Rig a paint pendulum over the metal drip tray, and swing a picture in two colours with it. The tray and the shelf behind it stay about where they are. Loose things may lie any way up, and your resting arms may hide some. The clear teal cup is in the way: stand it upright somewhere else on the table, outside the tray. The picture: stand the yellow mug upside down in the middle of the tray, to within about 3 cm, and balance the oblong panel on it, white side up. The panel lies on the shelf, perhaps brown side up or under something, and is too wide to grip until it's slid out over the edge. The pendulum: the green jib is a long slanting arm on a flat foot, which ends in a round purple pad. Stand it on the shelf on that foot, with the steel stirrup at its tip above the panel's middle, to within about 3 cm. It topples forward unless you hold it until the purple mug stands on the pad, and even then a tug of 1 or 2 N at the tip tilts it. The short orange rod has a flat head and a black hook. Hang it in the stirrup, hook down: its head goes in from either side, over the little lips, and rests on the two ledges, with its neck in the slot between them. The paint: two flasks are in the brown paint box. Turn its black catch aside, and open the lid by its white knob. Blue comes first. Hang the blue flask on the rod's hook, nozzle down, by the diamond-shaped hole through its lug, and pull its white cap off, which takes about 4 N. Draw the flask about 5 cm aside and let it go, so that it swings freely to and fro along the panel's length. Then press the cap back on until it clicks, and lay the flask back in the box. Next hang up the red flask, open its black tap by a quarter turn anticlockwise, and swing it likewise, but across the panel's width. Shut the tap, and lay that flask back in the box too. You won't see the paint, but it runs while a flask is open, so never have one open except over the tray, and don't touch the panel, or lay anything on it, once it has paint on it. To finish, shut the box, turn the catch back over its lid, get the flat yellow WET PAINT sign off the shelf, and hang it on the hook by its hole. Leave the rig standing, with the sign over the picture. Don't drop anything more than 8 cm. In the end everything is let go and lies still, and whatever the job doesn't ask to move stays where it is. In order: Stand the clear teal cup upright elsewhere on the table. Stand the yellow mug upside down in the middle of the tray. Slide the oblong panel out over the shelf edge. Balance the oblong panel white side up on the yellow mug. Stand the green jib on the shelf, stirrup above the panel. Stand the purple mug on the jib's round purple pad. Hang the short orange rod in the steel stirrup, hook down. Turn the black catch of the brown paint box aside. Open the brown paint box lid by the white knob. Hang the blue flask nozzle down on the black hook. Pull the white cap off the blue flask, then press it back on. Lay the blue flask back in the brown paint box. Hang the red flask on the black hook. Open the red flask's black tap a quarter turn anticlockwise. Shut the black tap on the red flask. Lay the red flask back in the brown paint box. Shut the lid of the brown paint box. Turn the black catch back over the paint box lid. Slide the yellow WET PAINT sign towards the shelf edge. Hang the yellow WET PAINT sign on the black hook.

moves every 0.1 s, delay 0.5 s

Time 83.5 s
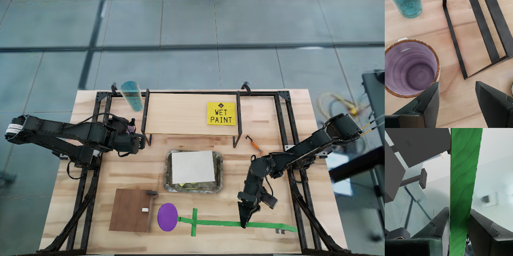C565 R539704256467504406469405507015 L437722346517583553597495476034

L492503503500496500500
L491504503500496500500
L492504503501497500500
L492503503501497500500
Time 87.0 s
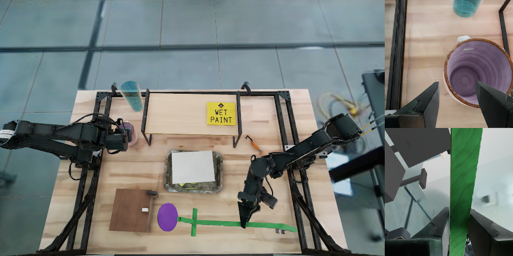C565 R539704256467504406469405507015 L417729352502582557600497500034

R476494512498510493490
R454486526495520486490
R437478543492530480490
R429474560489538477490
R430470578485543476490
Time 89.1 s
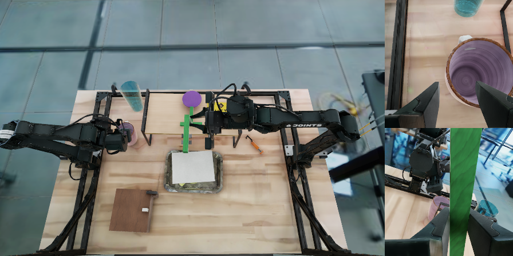C565 R495677339404525514503461592015 L417730352502582558600497500034

R502505501
R502505500
R502504500
R502503501
R502503500
R501502500
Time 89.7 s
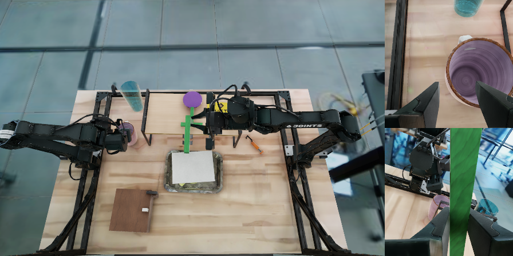C565 R496678339404525514504461592015 L417730352502582558600497500034

R501502500500500501490
R501503500
R501504500
R501504501
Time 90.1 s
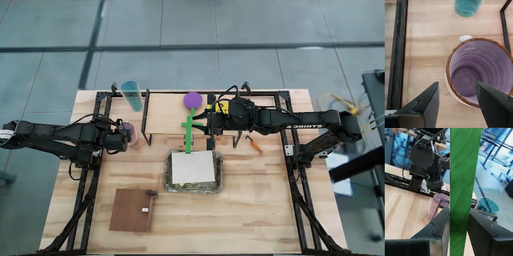C565 R497680339404524514504461592015 L417730352502582558600497500034

R501503500
R500503500
R500503500
R500503500
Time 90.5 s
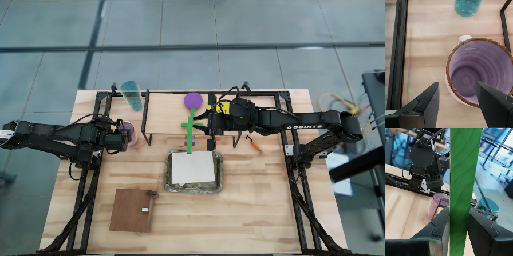C565 R497681339404524514504461592015 L417730352502582558600497500034

R500503500
hold
hold
hold
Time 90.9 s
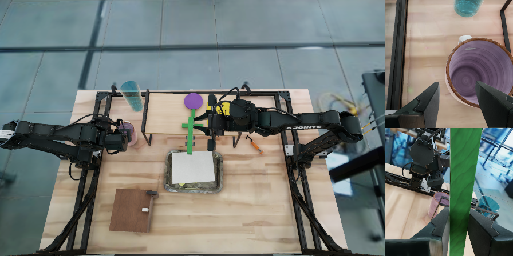C565 R497682339404524514504461592015 L417730352502582558600497500034

hold
hold
hold
hold
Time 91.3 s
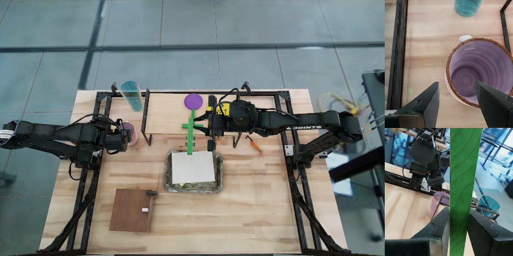C565 R497683339404524514504461592015 L417730352502582558600497500034

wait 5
L498502505500505500500
L496505510500512499500
L496506510500513500500
L498508509500509500500
L500510509500506499500
L500512509500505500500
L500510508500504500500
L501510507
L502510507
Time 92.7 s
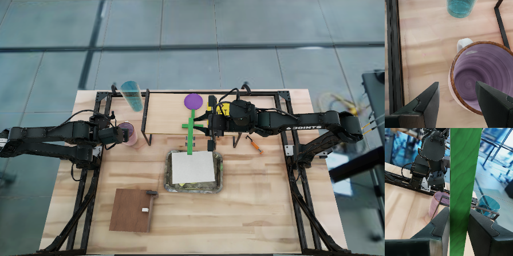C565 R497683339404524514504461592015 L416731355510582557599497487034

L502510506
L501509506
L501509505
L501506503
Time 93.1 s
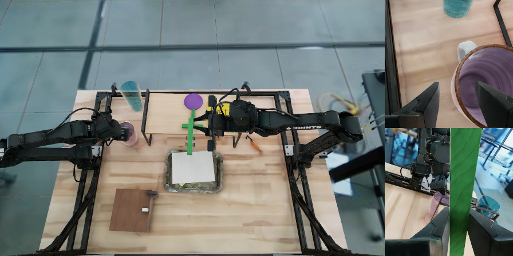C565 R497683339404524514504461592015 L416735359514582556598496481034

L501502501500500500465
L500500500500500500465
L500500500500500500477
L500501500500500500490
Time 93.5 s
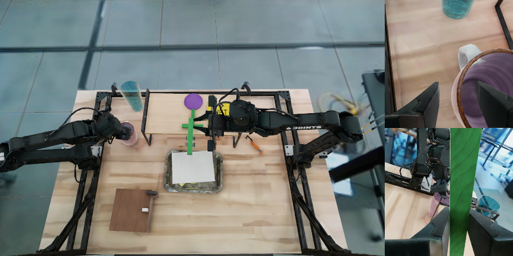C565 R497683339404524514504461592015 L416738361515581556598494481034

L500501500500500500490
L500501500500500500490
L499495500
L499489499
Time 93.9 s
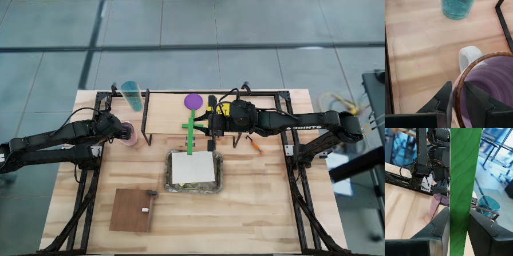C565 R497683339404524514504461592015 L417739362516581556598494481011

L500487500
L501486500
L500485500
L500486500
L501492501
L501497501
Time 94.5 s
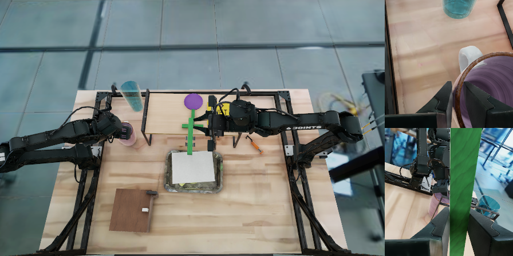C565 R497683339404524514504461592015 L416738362514582555598496481011

hold
hold
hold
hold
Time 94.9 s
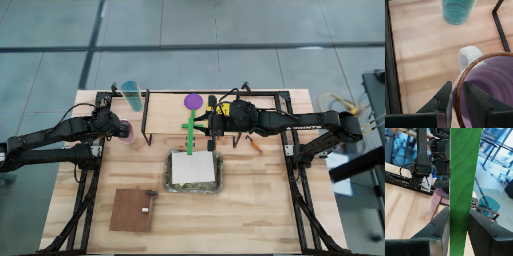C565 R497683339404524514504461592015 L416733362514582555598496481011

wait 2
L501496501500501501490
L504487505502502502490
L509474510504504503490
L513463516506505505490
L516455520508506506490
L518450523509507507490
L519449525509508508490
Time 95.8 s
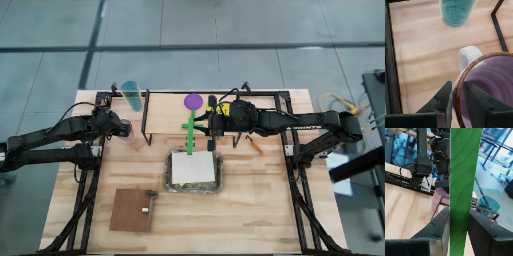C565 R497683339404524514504461592015 L417731362514582556598497481011

L518449526508507509490
L516453526508506509490
L515457524508506508490
L512465520507505508490
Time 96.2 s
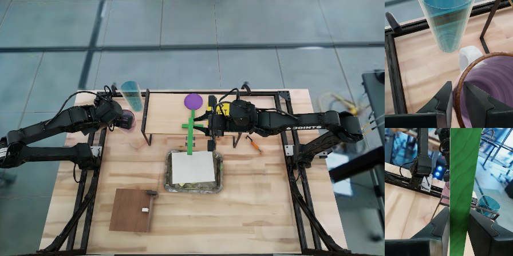C565 R497683339404524514504461592015 L423716369513578562596505473011

L509474515505503506490
L505485509502502504490
L501494504
hold
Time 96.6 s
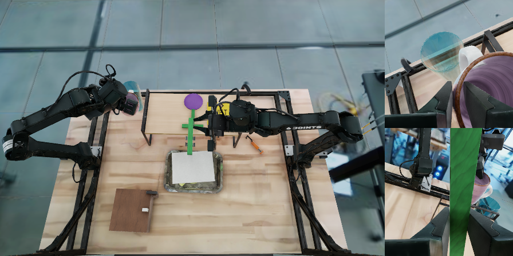C565 R497683339404524514504461592015 L430697379510572569592520465011

hold
hold
hold
L503499500
